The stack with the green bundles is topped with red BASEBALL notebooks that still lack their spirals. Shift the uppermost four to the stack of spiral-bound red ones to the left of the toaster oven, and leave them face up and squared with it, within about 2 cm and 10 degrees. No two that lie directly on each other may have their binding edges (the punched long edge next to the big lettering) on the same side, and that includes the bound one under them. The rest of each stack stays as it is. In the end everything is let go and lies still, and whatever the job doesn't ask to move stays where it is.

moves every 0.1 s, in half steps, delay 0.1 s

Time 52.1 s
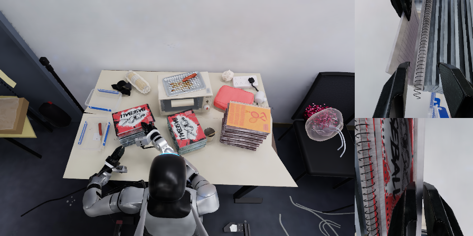C559 R448723376436519575494402520005e508723310 L426736347553485583508599513031e411714277

R482500501
R488498499
R490496496
R492496494
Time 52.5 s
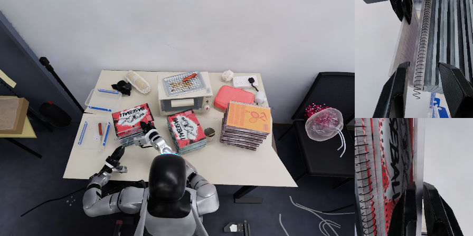C559 R447723376437518575495402519005e507722311 L426736347553485583508599513031e411714277

R492496494
R492496494
R492496494
R492496494
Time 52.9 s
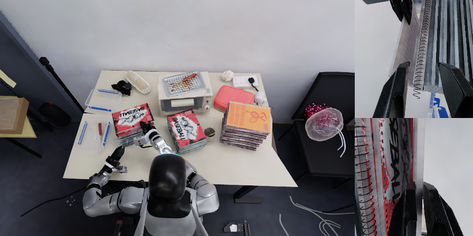C559 R447723376437519575494402519005e507722311 L426736347553485584508599513031e411714277

R494496496
R494496496
R496496496
R496498498
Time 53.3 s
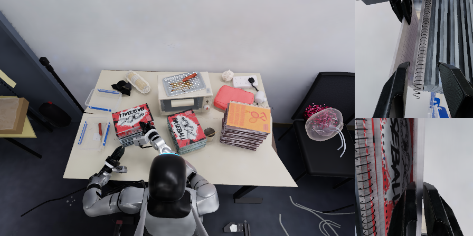C559 R446723376437519575493402519005e507722311 L426736347553485584508599513031e411714277

hold
hold
hold
hold
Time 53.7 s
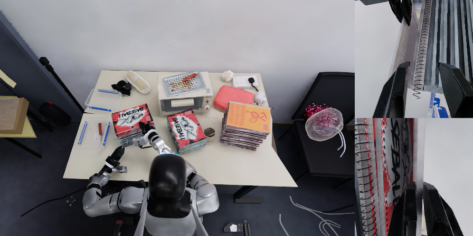C559 R446723375436519575493402519005e506722311 L426736347553485584508599513031e411714277

hold
R502506502486502497514
R502512502474502491513
R504518502465502488510
R508520500465502490500
R515518487478502493500
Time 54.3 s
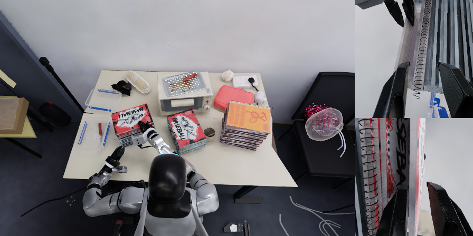C559 R445725375438535570486407534018e506720312 L426736347553485584508599513031e411714277

R523512477488504499500
R525500469
R525496469
R545488472504502498500
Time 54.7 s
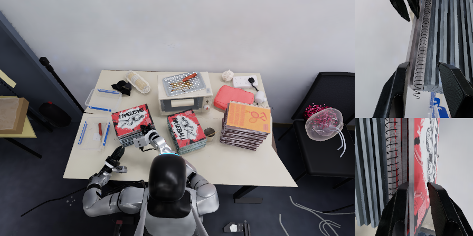C559 R449727370438540568486409540018e509723310 L426736347553485584508599513031e411714277

R565482477504502496500
R579478478504502494500
R549482484
R551484486 L530496507500506500500
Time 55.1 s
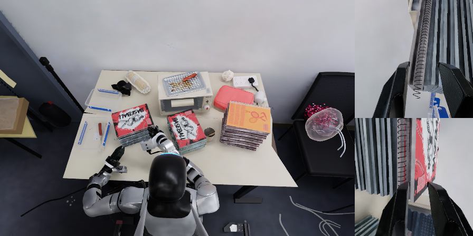C559 R460724366440540569483409538018e517727308 L426736347553485584508599513031e411715277

R566490489500502498500 L559492513500510500500
R583488486500500496500 L581488520500514500500
R553488488 L555488516502508500500
R554492490 L557488515502510500500
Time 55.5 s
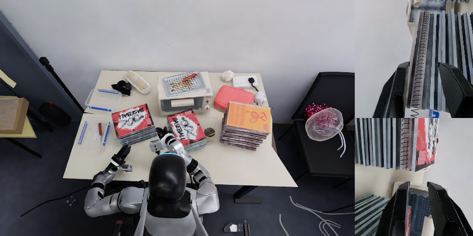C559 R471722364441541570481409537018e525729307 L436735349558486580508599512031e412716277

R566498493500500500500 L567488517502512500500
R584500492 L583484520502514498500
R556496493 L557488513502510500500
R558496493500498500500 L555490514500510500500
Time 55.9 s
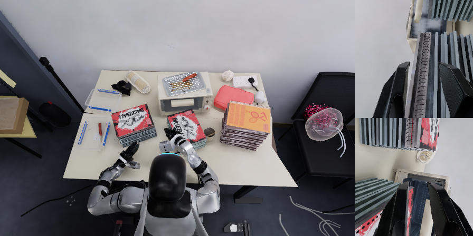C559 R482722363441541570480409536018e534730304 L447734352563485576509599512031e413719279

R570500495 L563490515500514500500
R586502496500498498500 L579486516500516500500
R556496497 L554492510500512500500
R558496497 L548494506500514502500
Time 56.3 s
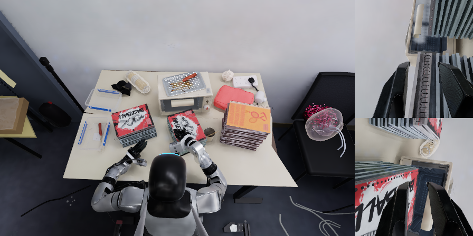C559 R493722362441542569477409535018e542729300 L458733354569486571509599510031e415721283

R570498495500500502500 L552494508500518504500
R588500496500500500500 L560494509500524504500
R558496497 L544498504498518504500
R562498499500500500500 L538502500496520504500
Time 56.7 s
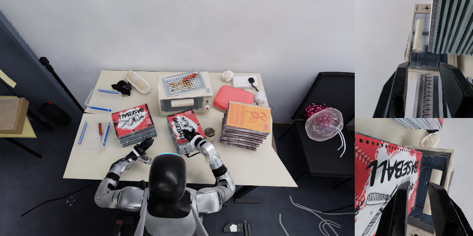C559 R504722361440541568476409534018e550726295 L466732356576487564508599510031e417722288

R574502501 L540500500496524504500
R592506500498500498500 L546498502498530506500
R564500501 L532500499498520504500
R564504503500500500500 L532504497496522506500
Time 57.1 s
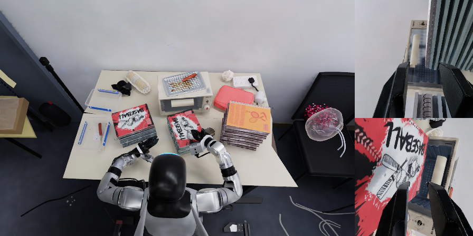C559 R515723361439543567473410533018e556723292 L471732357584491554506600507031e419722294

R574508505500500498500 L536502498496528506500
R586514504498500496500 L540500500496532506500
R558506501 L526502497496520504500
R546510504 L526502497496522504500
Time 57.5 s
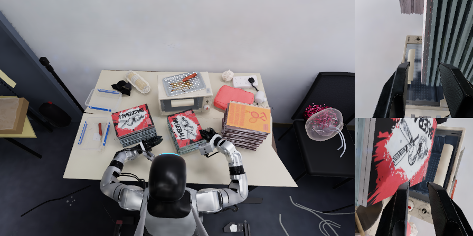C559 R525725362439545565470410533018e559719290 L476733357591495542504600503031e421721301

R544514506498502500500 L530498499498524504500
R548518508 L532498501498526504500
R542514506498502498500 L526500497496522504500
R532516505 L524498497496520504500
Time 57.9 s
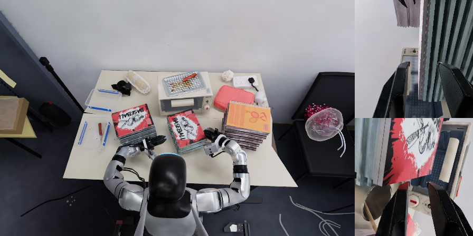C559 R530728363437545564470411533018e560718291 L481734357596499528501600501031e425719308

R524514507 L522496499498518504500
R520514507 L522496499498518502500
R518514507 L522496499500518502500
R518514505 L520498499500516502500
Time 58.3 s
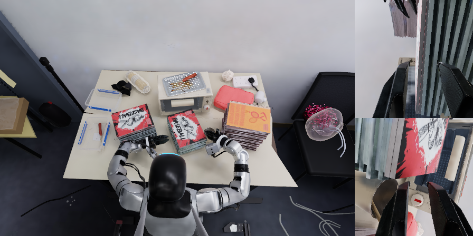C559 R531731363437545563469411534018e560718292 L484734357598500520500600499031e428717312

R516514505 L520496499500516504500
R516508505 L514496499500512504500
R516502503 L510494500500508502500
R516498503 L506492500
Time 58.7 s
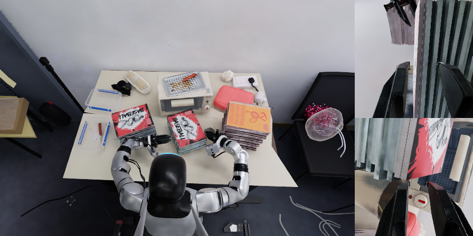C559 R531733364437546563469411534018e559718292 L486735357599503514497600498031e431716315

R514498501 L508488502
R514498501 L508486502
R514496501 L508486502
R512496501 L506490500
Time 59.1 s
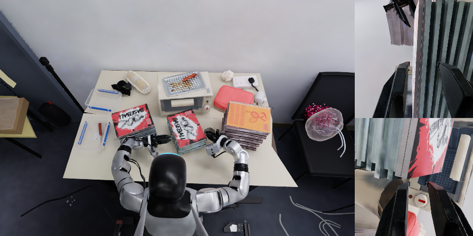C559 R532733364438546564469411534018e559718292 L486735357599503513498600498031e432716316

R508498502 L504494500
R506500500 L502496500
R504500500
hold
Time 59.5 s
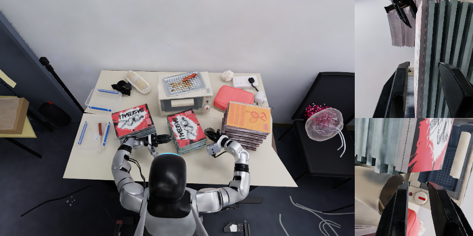C559 R533733364439546564469411534018e559718292 L487734357599502513498600499031e432715316

hold
hold
R496502498500498500482 L502500502
R492506498500498500482
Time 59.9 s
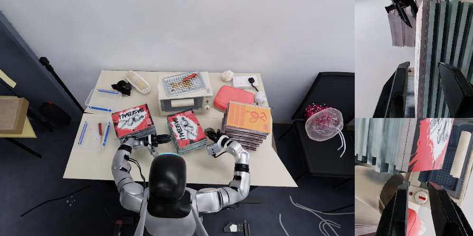C559 R533732364439546564469411534006e559718292 L487734357599502513498600499031e432715316

R488506497500498500494
R484506495
R478504493
R476504493
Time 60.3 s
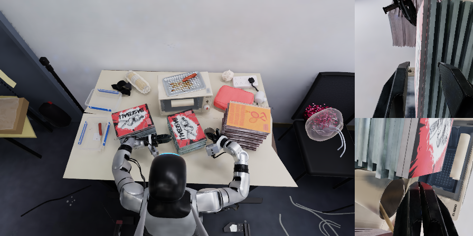C559 R531733363438545564470411534000e559719291 L487734357599502513498600499031e432715316

R470502491
R463504490
R459504486
R459504486
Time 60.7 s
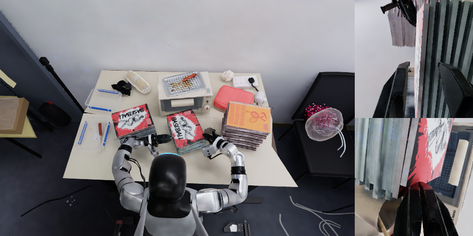C559 R526733362438545565471411534000e558721289 L487734357599502513498600499031e432715316

R459504486
R461504486
R471504489
R484504495
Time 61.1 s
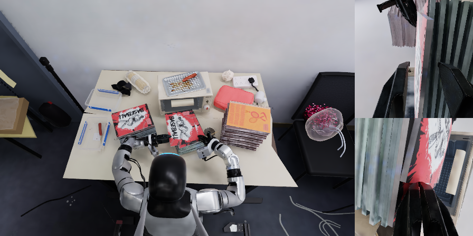C559 R520733360438545565471411534000e557723288 L487734357599502513498600499031e432715316

R492504496
R494504498
R496502498
R500498500
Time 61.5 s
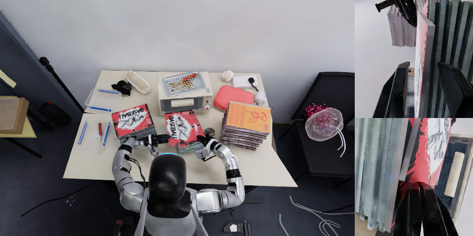C559 R520732360438545565470411534000e556723288 L487734357599502513498600499031e432715316

R504492502
R506488502
R506486504
R506486504
